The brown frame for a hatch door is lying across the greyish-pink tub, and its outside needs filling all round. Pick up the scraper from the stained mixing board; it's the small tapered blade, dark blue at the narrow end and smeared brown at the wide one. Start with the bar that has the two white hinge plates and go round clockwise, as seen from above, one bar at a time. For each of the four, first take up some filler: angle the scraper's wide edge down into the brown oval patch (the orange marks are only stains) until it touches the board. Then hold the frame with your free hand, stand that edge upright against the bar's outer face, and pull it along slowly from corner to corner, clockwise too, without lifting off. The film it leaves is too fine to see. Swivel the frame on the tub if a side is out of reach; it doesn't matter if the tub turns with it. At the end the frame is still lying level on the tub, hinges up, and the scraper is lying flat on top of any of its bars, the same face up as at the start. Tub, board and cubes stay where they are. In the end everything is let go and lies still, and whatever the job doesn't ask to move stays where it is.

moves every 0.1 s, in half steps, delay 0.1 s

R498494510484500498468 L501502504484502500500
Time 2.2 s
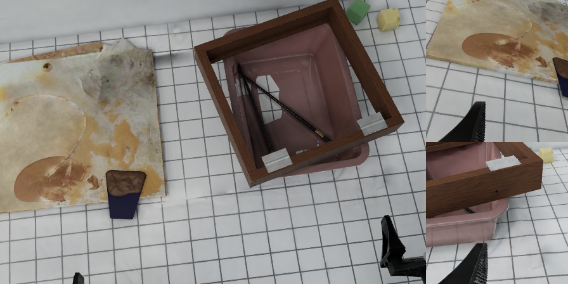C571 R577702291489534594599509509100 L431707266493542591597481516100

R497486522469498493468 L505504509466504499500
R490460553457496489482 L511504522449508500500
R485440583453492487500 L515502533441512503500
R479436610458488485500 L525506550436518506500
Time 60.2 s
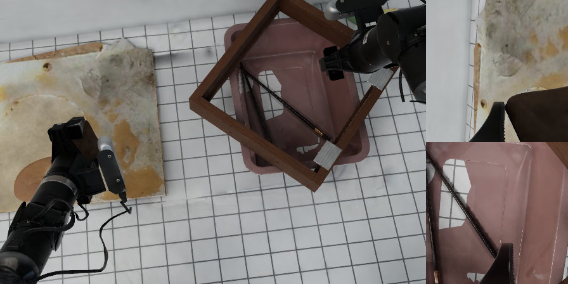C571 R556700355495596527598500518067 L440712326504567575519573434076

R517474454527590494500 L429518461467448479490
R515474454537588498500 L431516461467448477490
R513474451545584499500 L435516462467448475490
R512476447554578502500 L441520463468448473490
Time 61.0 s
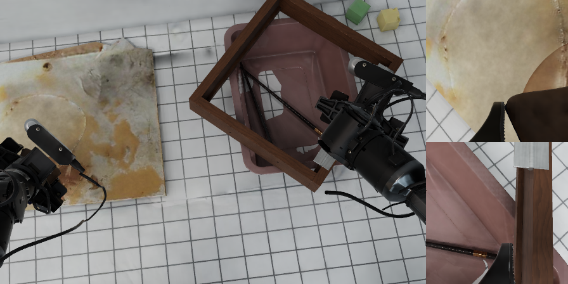C571 R562702332538582543583491444067 L418718315490590542574534442076

R491552517516510515500 L484558475457460463490
R489548519512510514500 L495564481457464463490
R489540517510510514500 L503566482455466461490
R489520517510510514500 L508548485468478473490
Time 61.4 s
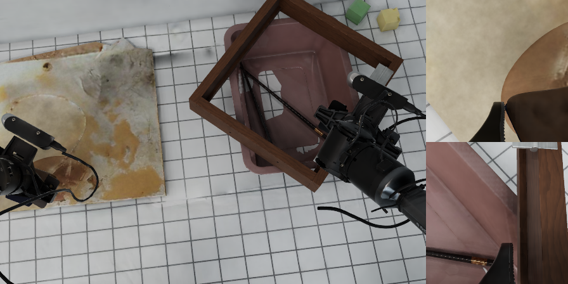C571 R562710332537581545582493444067 L415726314500597523588511454076

R489506517510508514500 L508526487482488483490
R489498517510508514500 L508510489491496493490
R490496515510508514500 L507504493495500495490
R492496515510510514500 L507504493
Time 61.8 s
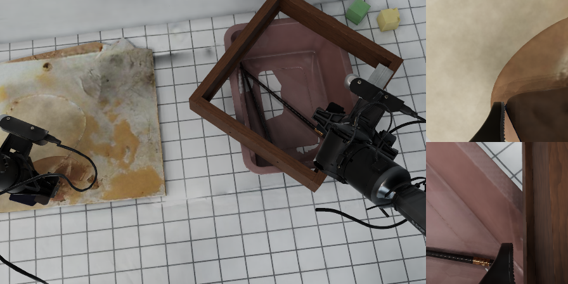C571 R562712333537581545583494444067 L415730313506599514592501460076

R492496515510510514500 L507504493
R492496513508508511500 L505504493
R495494509505504507500 L503502494
R499494508
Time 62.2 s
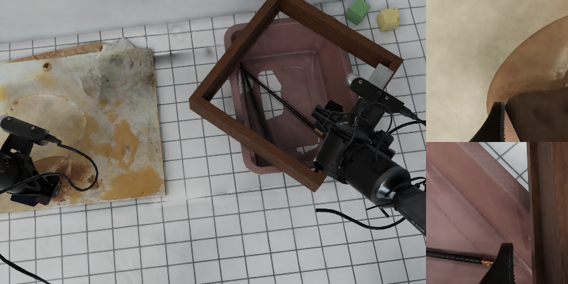C571 R560712333535581547581499442067 L415730312507599513592499461076

R501496504
hold
hold
hold
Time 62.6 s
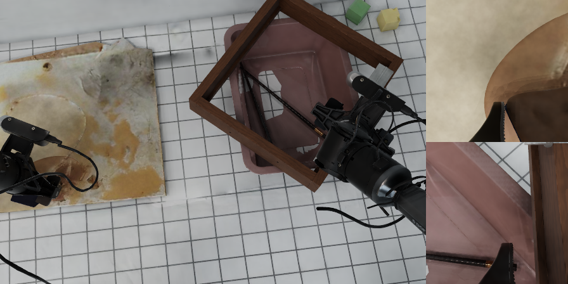C571 R560712334534581547581500441067 L416730312507599512592498460076

hold
L502506500
L502510498
L502514498
L503518496
L503518496
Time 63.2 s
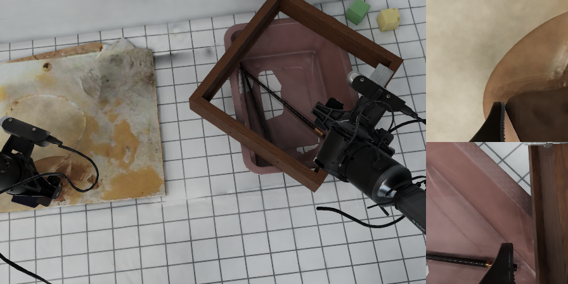C571 R560712334534581547581500441067 L416731311508599511592497460076

L500516500
L500514502
L500514500
L500514500
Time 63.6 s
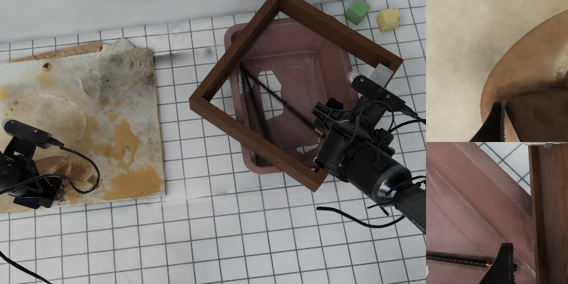C571 R560712334534581547581500441067 L416733311508599511592497460076

L500514500
L500500500
hold
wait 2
R500500500500502500460 L500504498
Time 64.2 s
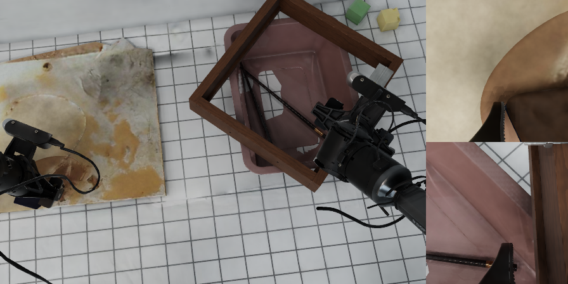C571 R560712334534581547581500441067 L416733312508599511592497460076

R500502500500502500460 L500508498
R500502500500500500460 L499510496499500494490
R500504500500500500466 L497510493498500490490
R500504500500500500479 L498510490498500488490
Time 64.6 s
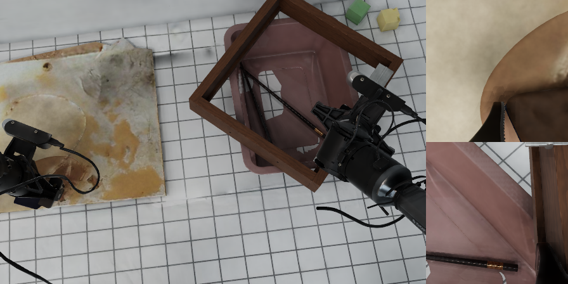C571 R560711334534581547581501441016 L416734312510599512592495460076

R500504500500500500485 L498508486496502487490
R500502498500500500485 L498500484495502491490
R500502498500500500485 L501492478495502495490
R500492498 L501480478
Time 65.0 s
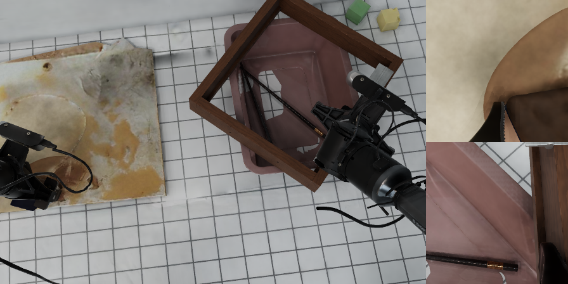C571 R560711334534581547581501441016 L415734310514598512591491460076

R502482498 L503468480
R500480500 L500466484
R500478500 L500470486
R500476500 L498474490
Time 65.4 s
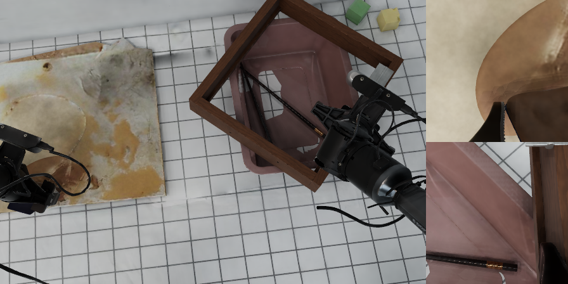C571 R560711334534581547581500441016 L415730308516598511591490460076

R500476500 L497476491
R498476500 L497476491
R498474500 L497474495
R498476500 L496480497
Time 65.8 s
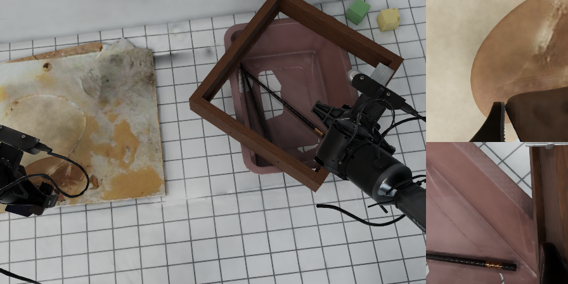C571 R560711334535581547581499441016 L416727307516598510591489460076

R500476500 L496484499
R500476500 L494488499
R498478500 L494490499
R498478500 L496490499
